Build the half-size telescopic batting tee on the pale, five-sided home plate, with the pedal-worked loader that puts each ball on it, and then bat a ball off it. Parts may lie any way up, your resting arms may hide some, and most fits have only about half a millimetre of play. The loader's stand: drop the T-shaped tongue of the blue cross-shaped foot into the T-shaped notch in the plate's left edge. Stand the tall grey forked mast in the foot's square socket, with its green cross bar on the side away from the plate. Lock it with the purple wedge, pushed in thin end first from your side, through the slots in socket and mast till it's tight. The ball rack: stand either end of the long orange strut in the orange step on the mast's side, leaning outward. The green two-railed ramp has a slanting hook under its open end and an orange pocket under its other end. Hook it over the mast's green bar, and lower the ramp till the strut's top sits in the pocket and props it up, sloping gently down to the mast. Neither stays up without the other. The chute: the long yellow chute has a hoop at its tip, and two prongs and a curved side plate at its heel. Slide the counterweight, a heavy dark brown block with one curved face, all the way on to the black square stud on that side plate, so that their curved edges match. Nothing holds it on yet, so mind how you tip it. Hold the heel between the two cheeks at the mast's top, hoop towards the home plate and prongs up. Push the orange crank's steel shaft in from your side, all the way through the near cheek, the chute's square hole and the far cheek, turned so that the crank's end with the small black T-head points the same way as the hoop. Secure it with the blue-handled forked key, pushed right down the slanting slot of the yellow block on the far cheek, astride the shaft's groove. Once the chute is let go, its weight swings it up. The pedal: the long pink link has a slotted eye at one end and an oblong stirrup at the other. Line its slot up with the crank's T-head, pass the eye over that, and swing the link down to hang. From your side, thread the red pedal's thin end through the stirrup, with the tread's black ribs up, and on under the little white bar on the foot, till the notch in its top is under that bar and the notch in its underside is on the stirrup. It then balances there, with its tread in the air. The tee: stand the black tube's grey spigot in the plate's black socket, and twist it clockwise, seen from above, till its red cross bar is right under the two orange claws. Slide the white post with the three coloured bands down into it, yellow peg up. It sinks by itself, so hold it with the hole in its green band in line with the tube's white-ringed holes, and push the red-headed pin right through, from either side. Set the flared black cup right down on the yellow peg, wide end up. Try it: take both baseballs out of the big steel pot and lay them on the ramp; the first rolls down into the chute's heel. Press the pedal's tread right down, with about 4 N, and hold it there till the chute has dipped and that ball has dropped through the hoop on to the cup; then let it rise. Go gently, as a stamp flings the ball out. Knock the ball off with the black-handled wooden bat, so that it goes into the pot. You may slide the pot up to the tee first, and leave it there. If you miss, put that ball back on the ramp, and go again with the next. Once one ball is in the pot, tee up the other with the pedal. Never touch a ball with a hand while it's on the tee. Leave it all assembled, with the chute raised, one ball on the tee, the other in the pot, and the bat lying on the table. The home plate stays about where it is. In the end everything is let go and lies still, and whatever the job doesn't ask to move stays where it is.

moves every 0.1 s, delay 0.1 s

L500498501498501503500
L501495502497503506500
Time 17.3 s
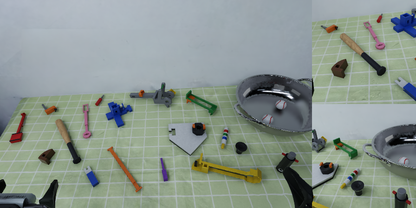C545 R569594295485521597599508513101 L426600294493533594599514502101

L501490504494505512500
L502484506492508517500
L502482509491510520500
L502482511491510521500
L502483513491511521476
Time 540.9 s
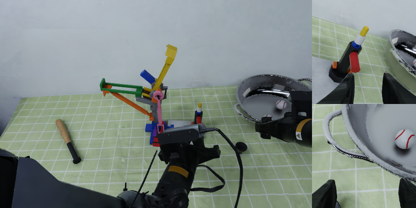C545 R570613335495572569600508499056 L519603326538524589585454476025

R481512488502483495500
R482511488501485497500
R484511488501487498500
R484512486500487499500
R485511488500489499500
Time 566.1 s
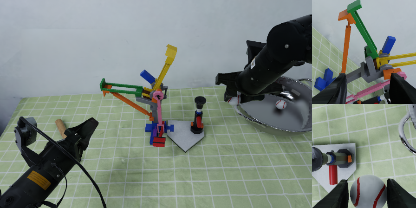C545 R543591342489591540598517488033 L456588323539509592552416486039

R477487481505491497490
R471485478505490497490
R479488483504492498490
R479487484504492498490
R476486483505491497490
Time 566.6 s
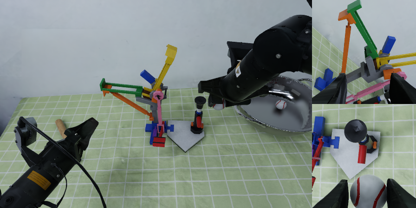C545 R532587335485589542599516503033 L456588323539509592552416486039

R470484481506490497490
R478485487506492498490
R477483491507493498490
R472481493507493498490
R466480493508492499490
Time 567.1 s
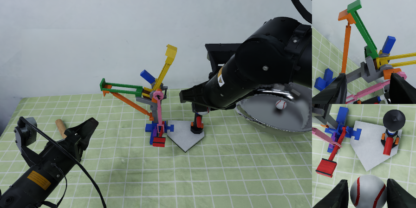C545 R521583329482588544598512515033 L456588323539509592552416486039

R476487496506494499490
R476491501505495498490
R471490504506495498490
R465488506507495499490
R462489508508496500490
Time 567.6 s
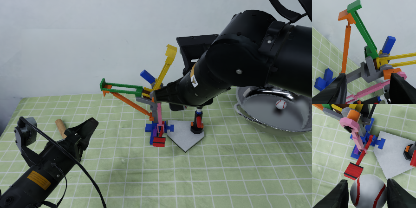C545 R506577327477583550596510528033 L456588323539509592552416486039

R462490512508497500490
R467492513507498500490
R467494517507498501490
R467496520507499501490
R475497518506500501490
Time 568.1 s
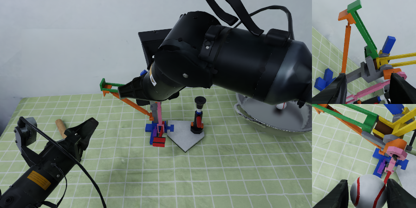C545 R490574331473579555594509533033 L456588323539509592552416486039

R474498520506500501490
R471498523507501502490
R478497518506501502490
R480500519506501502490
R479501522506501503490
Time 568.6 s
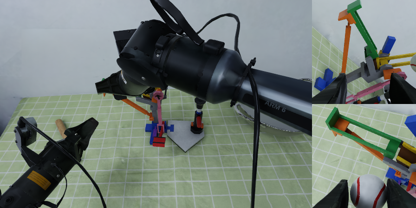C545 R478575338472575560594509534033 L456588323539509592552416486039

R477502527507501503490
R478504528507501503490
R480504529507502503490
R481504528507502504490
R488500522506502503490
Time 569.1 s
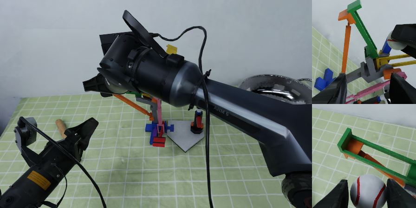C545 R468579347470571564594510533033 L456588323539509592552416486039

R492500521505501502490
R494499522505501502490
R495499521505501502490
R499501519504501501490
R501500517504500500490
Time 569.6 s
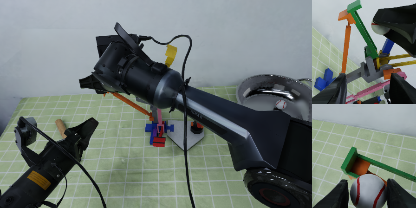C545 R464582353469567567594512531033 L456588323539509592552416486039

R503498516504500500490
R503497515504500500490
R503496513503499500490
R503497512
R503497512
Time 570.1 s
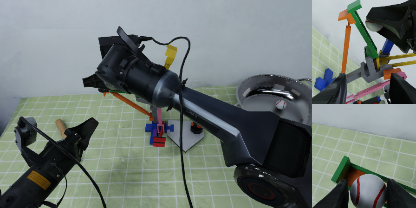C545 R464584357470567568594511531033 L456588323539509592552416486039

R502498511
R501497509
R500496506
R500495505
R501494504
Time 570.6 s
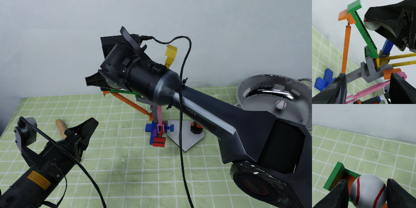C545 R465585360470567568594510532033 L456588323539509592552416486039

R501495504
R501496504
R501496503
R501496502
R501497501
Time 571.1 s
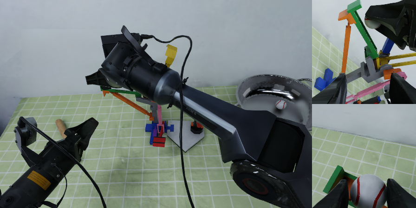C545 R465584360469566569594510532033 L456588323539509592552416486039

R500498500
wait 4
R502501498
R503504497
R502504498
R500503500
